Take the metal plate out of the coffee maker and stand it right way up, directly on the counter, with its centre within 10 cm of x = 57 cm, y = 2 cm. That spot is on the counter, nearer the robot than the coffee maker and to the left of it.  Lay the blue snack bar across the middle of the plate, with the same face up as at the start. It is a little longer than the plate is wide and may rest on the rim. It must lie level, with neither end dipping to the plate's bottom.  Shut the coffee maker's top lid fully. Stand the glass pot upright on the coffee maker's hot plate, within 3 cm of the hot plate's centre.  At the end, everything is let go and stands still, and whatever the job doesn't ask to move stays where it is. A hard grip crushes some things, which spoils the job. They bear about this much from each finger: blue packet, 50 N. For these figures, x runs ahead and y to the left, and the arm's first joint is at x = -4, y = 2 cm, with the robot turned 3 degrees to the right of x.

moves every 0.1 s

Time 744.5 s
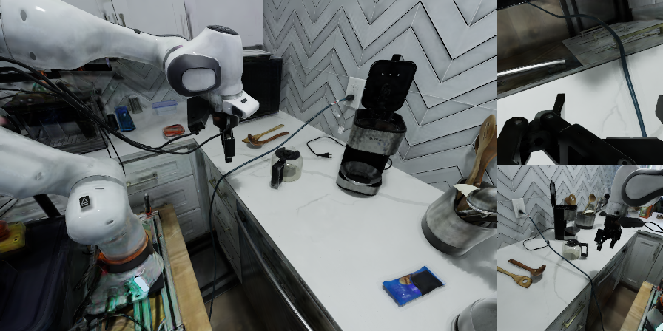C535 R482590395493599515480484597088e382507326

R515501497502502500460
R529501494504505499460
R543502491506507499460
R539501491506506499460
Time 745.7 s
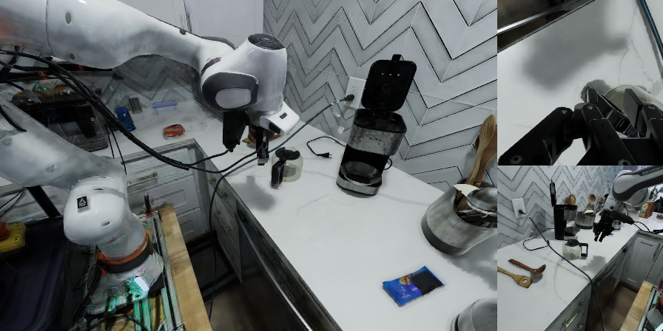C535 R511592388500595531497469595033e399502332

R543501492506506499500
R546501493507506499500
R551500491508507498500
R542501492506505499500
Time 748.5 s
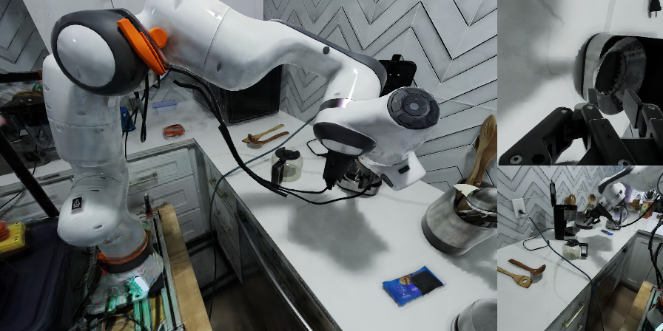C535 R582595373525578557531438572033e451510347

R512498497503500500500
R512498497503500500500
R509499498503500500500
R506499498
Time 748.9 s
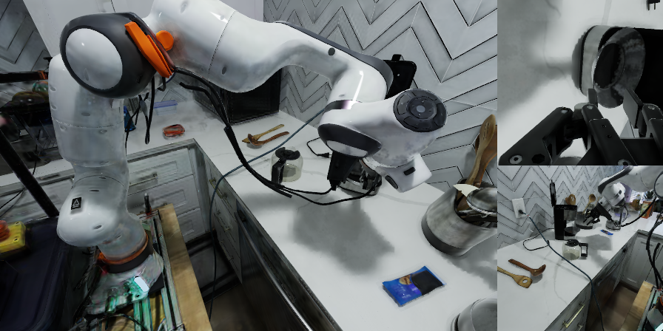C535 R585595372526578557532437571033e453512348

R503499499
R502498499
R501498499
R501498499
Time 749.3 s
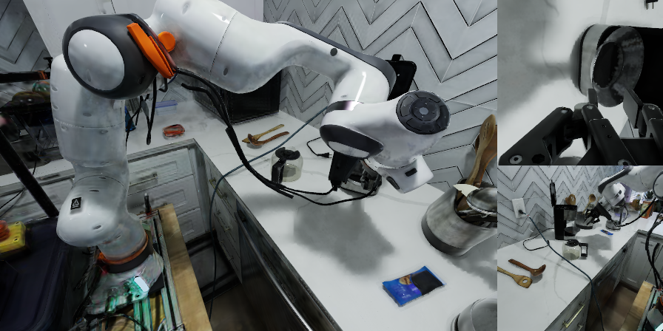C535 R585594372526577558532436570033e454512348

hold
hold
hold
hold
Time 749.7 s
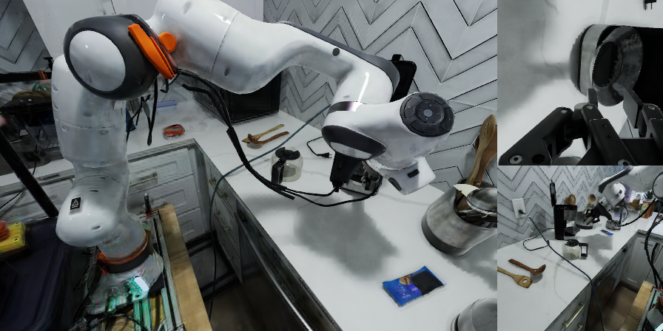C535 R586594372526577559531436570033e454512347

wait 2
R502514505
R505527510
R505530510
R508532512
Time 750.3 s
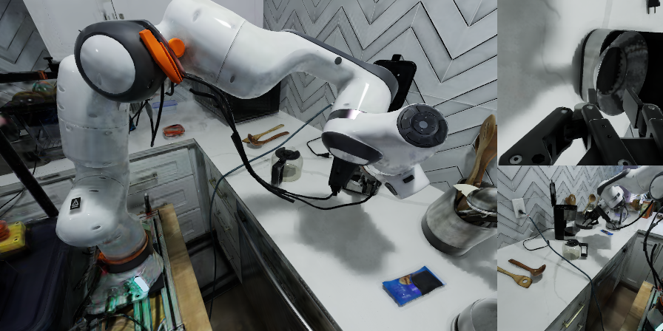C535 R586600374524576560531435570033e456514348

R510528512
R511522513
R511517512498502498500
R510512508498502498500
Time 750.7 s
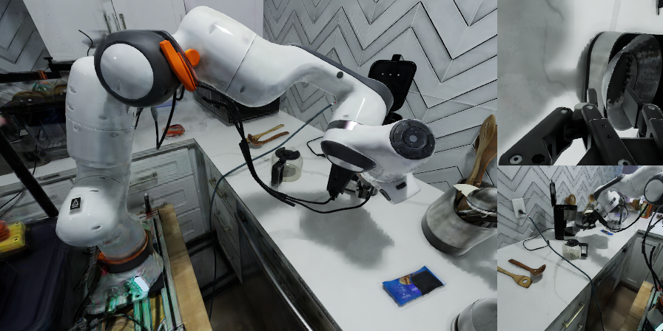C535 R587607378523576561531435570033e460516350

R509510506498502498500
R508509505498502498500
R508508505498502498500
R508509505498502497500
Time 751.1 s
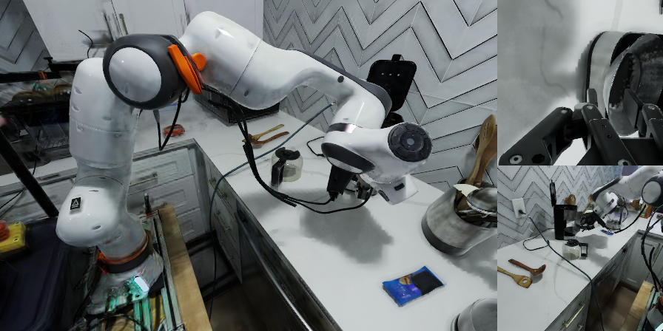C535 R588609380523576561531435570033e461518351

R508509506498502497500
R507509506498502498500
R506507504498502498500
R506505502498502498500
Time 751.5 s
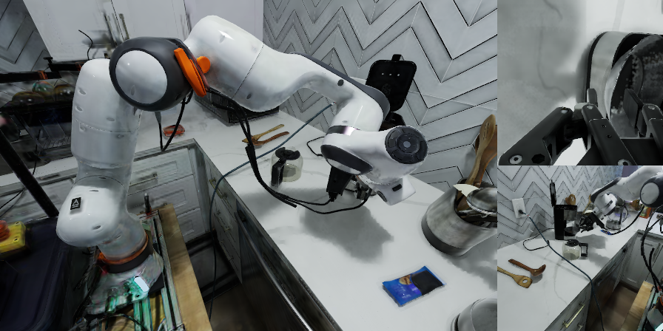C535 R589611382523576561531435570033e462519352

R505503500498502498500
R505501500498502498500
R505501500498502498500
R504501499498502498500
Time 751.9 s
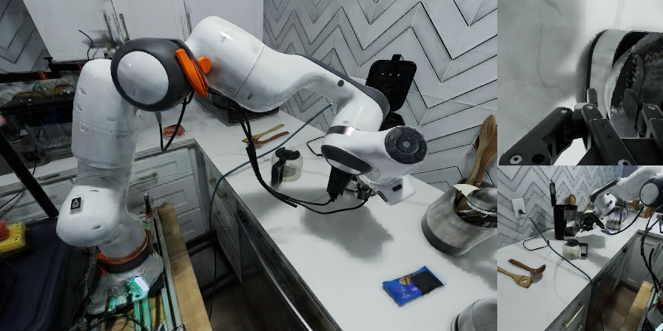C535 R590611382524576560531435570033e463519352

R503501500
R501502500
hold
hold
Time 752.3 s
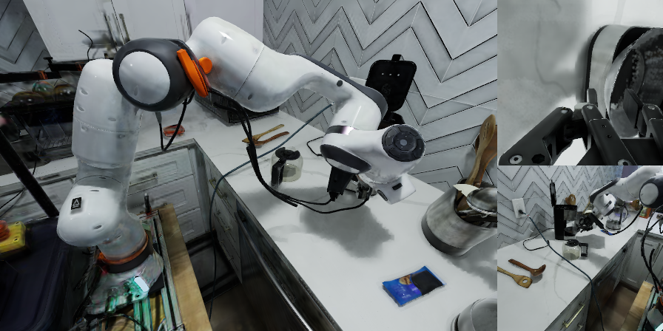C535 R591612382526577559530436570033e463519352

R498501499
R498500500
R498500500
R498500500
R498500500
R498500500
R498499500
R499499500
R499498500
R499498500
R499498500501500500468
